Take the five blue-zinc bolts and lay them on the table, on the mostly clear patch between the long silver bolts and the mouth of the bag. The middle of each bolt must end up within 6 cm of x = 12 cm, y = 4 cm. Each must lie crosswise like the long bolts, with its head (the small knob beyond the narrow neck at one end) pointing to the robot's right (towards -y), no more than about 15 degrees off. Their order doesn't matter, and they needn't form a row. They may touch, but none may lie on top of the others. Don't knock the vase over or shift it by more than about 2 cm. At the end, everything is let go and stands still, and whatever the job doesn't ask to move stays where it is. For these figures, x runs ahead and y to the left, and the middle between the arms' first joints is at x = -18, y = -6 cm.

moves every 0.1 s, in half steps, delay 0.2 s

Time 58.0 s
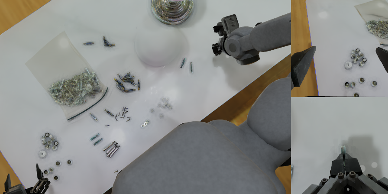C580 R571849353492597524594500534005e623697331 L414809247473557577594500533088e478721123

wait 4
R481488489500494500495
R465476476500488500495
R446478465499480502495
R439486460500476500495
R437494456500476500495
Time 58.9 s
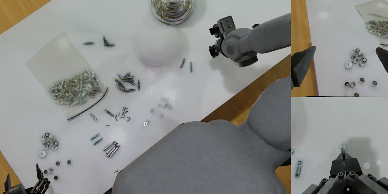C580 R566846350490597523592500540005e623696332 L414809247473557577594500533088e478721123

R433496455499474502495
R437496456499474502495
R437498456499474502495e483524507
R437500456497474501495e481528507
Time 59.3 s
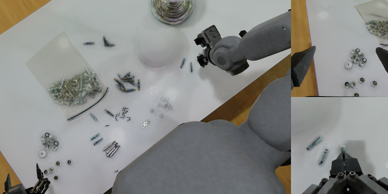C580 R554845342486597522583499556005e619699334 L414809247473557577594500533088e478721123

R438502453497476501495
R436500454500476500495
R437500452498474499495
R436502454497474501495
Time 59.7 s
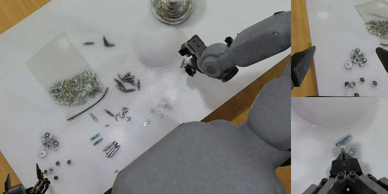C580 R542844334483597519572499570005e615703336 L414809247473557577594500533088e478721123

R438500459499474502495
R437500456500474500495e468532507
R437500456500474500495e467534504
R434502453499476502495
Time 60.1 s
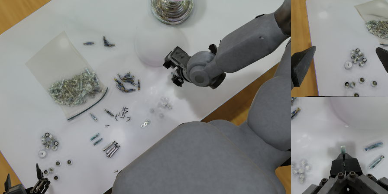C580 R530844326480597515557499582005e607708339 L414809247473557577594500533088e478721123

R438502454499476502495
R438502454497474501495
R439502462500474500495
R435500460499474502495
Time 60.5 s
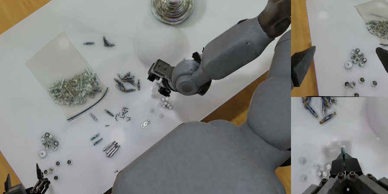C580 R517844317477597511541500591005e598714341 L414809247473557577594500533088e478721123

R436500458499474502495
R438502459500474500495
R437502456498474499495
R437500456497474501495
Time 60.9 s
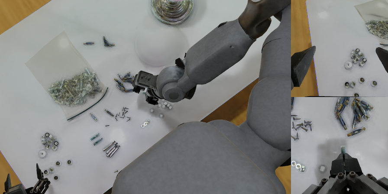C580 R505844309476597507523499597005e587718343 L414809247473557577594500533088e478721123

R437500461499474502495
R438502459500474500495
R436502458500474500495e411494506
R436502458497474501495e404486505
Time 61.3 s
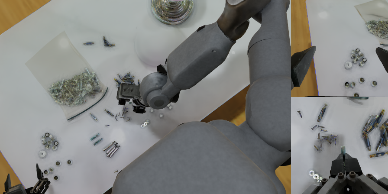C580 R493844300475597502504499600005e574720344 L414809247473557577594500533088e478721123

R437502461499474502495
R439504464500476500495
R440504458498474499495e403484489
R437506461500474500495e396476486
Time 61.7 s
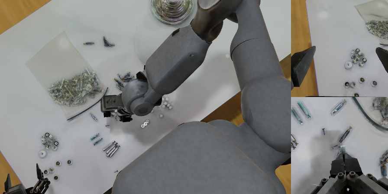C580 R481845292475597496486500599005e557719344 L414809247473557577594500533088e478721123

R435508464502474501495
R439514464500474500495
R445516467500476500495
R465510481500486500495e439484480
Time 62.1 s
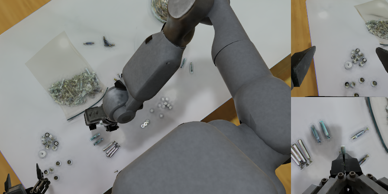C580 R469846283476597491468500595005e540717341 L414809247473557577594500533088e478721123

R476512484500484500495e445480480
R475516488503478499495
R480512490500486500495
R484514492500486500495
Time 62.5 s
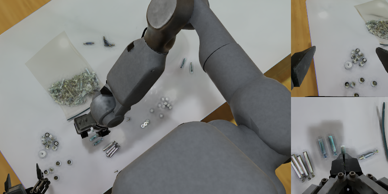C580 R462849278477597488455500589005e528715336 L414809247473557577594500533088e478721123

R488518492500482500495
R488512492498486499495
R495514497498492499495
R494514499500494500495
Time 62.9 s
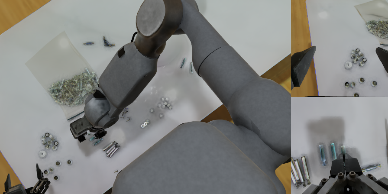C580 R459851276479597486445500583005e523714333 L414809247473557577594500533088e478721123

R497516496500494500495
R499512493
R503514495e510520498
R502514492e512524497
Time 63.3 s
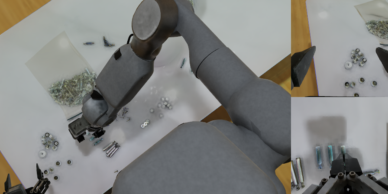C580 R458853277479597486441499581005e521715332 L414809247473557577594500533088e478721123

R504514491
R503510493496502498514
R502506496498500499512
R500502496498500499510
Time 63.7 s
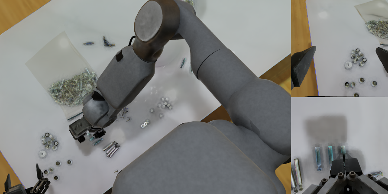C580 R458856277479597486441499581006e522717331 L414809247473557577594500533088e478721123

R501502494
R500500500500500500500
R500500500
hold
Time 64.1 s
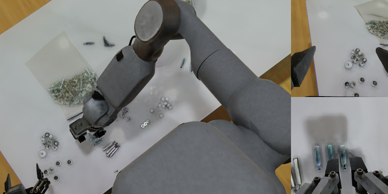C580 R458856277479597486441499581016e522717332 L414809247473557577594500533088e478721123

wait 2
R502480501
R505462503500504500500
R521456517501516498515
R539458525502524496515
R552470530503530495511
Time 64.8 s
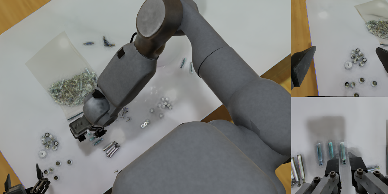C580 R459851278479597487443499582018e524715334 L414809247473557577594500533088e478721123

R555478529501532494500
R558486528499534493500e542486524
R559490529499534493500e533480520
R558492537503532495500
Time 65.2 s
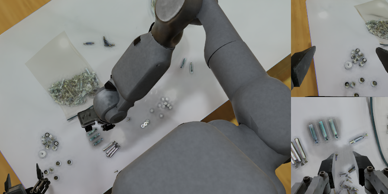C580 R469846285481598494463499593031e535714340 L414809247473557577594500533088e478721123

R560496538503532495500
R560498531498534495500e538486518
R559500529498534495500e532482516
R559498539501532494500
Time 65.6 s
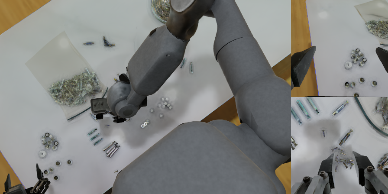C580 R481845293485599499487499599031e543712344 L414809247473557577594500533088e478721123

R560500538499534493500
R560500538499534493500
R560500533499534493500
R560500533496534494500
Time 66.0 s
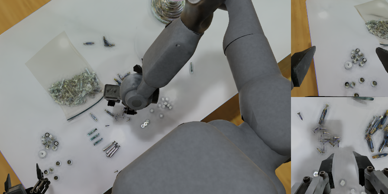C580 R493845301490599502512499599031e552709347 L414809247473557577594500533088e478721123

R558502532496534494500
R559502535496536494500
R558500532496534494500
R561500536496534494500
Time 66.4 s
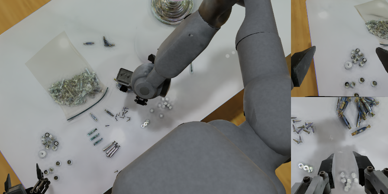C580 R505845309495600502536500593031e564708349 L414809247473557577594500533088e478721123

R559500535496534494500
R560502538496536494500
R558502537497536496500e573498491
R559504539497536496500e575500487
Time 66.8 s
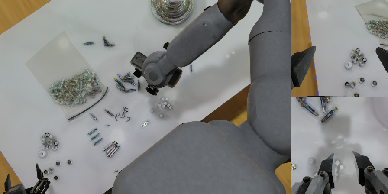C580 R517844316500600500557500582031e576706349 L414809247473557577594500533088e478721123

R562506537494536495500
R561506540495536496500
R558506541495536496500
R555508538495536497500
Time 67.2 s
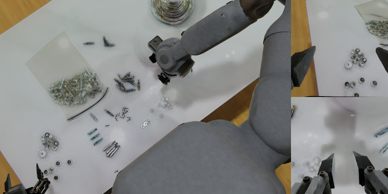C580 R530845323503600497576500565031e589705347 L414809247473557577594500533088e478721123

R549510537495532497500e553500483
R533508523496520498500e536504486
R525508517496524498500
R524510514494530499500
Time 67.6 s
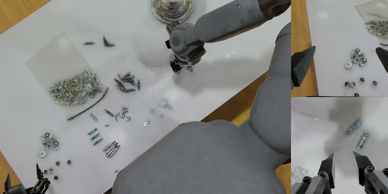C580 R540846330505600492589500547031e598703345 L414809247473557577594500533088e478721123

R519508516497520501500
R516510512498522499500
R514510509494528499500
R514510511496520500500
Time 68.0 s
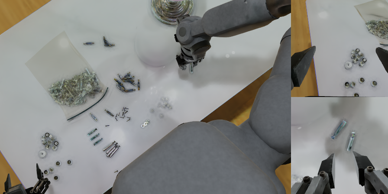C580 R544847333504599489595500532031e602703343 L414809247473557577594500533088e478721123

R512510512497518501500
R508510506496522500500
R509512509496524498500e519516487
R505514507497520501500e519520484
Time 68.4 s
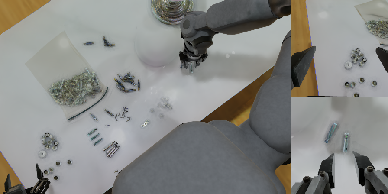C580 R547849334503599484599500517031e604704342 L414809247473557577594500533088e478721123

R507516503497516501500
R505514503498510499500
R501508503
R497504501e504506495
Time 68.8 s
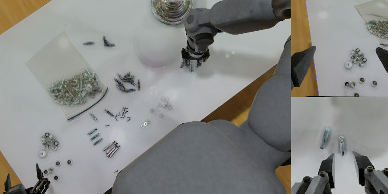C580 R549851335501598482600500505031e606706340 L414809247473557577594500533088e478721123

hold
hold
R504502500
R504502500
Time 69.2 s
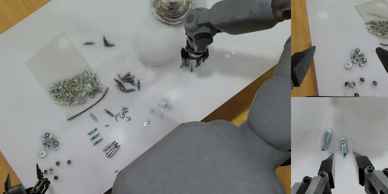C580 R548851335500598482600500503031e606707340 L414809247473557577594500533088e478721123

hold
hold
hold
hold
hold
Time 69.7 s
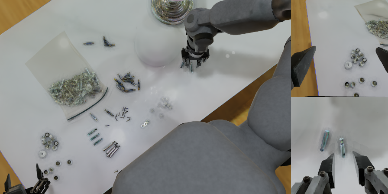C580 R548852335501598482600500503031e606707340 L414809247473557577594500533088e478721123

R501512498500500500489
R502524496502498501489
R496526494501498503492
R496520494
R496512498e504518491
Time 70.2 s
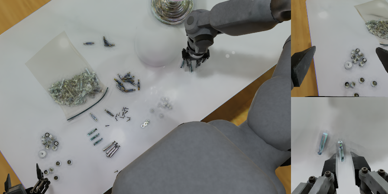C580 R549854335501598483600500504022e606709340 L414809247473557577594500533088e478721123

R496508498e507518490
R497506496498500499489
R497506496500500500489
R495506496500500500482
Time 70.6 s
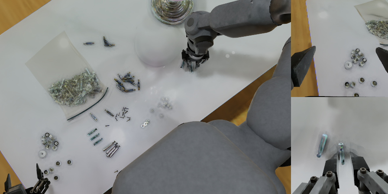C580 R549856335501598483600500504020e606711339 L414809247473557577594500533088e478721123

R499504497500500500487
R496492498499500502494e513504491
R496482498e520500490
R490462493
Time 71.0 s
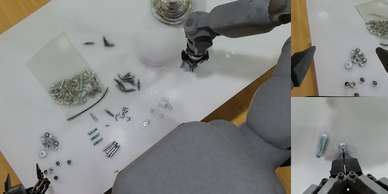C580 R549857335501598482600500505005e606711338 L414809247473557577594500533088e478721123

R482450487
R479464492
R485486499
R494496499
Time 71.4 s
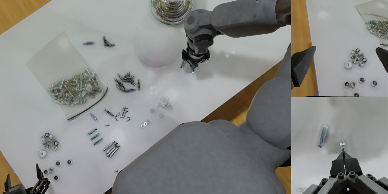C580 R548850334501598482600500505005e610710337 L414809247473557577594500533088e478721123

R496498500
R496498500
R496498500
R496498500
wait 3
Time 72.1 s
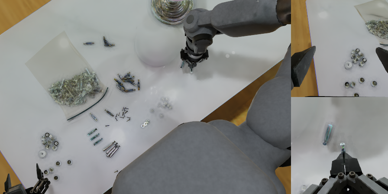C580 R547849334501598482600500505005e610709337 L414809247473557577594500533088e478721123

R480488490500504500496
R463476480500508500496
R441478471502510501496
R433484468502514501496
R430490462499514502496e485542490
R433494464499514502496e487550485
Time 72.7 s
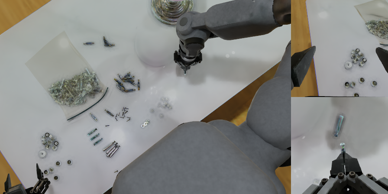C580 R539846330500599483600500497005e608711338 L414809247473557577594500533088e478721123

R434498457497516501496
R436498458497516501496
R434500462499516502496
R437502461497516501496e478562476
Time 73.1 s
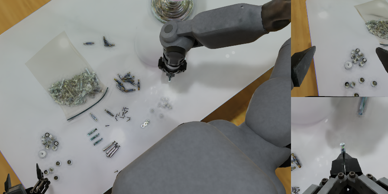C580 R526844324497599483599500485005e604719336 L414809247473557577594500533088e478721123

R436502458497514501496e481572466
R433504459497518501496
R435502460498518499496
R436502463500516500496e466560468
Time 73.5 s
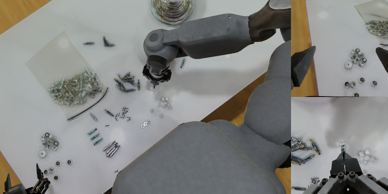C580 R513844317495598483596500473005e598729333 L414809247473557577594500533088e478721123

R436502463500516500496e469566458
R437504456497518501496
R437504461497516501496
R439504464498516499496
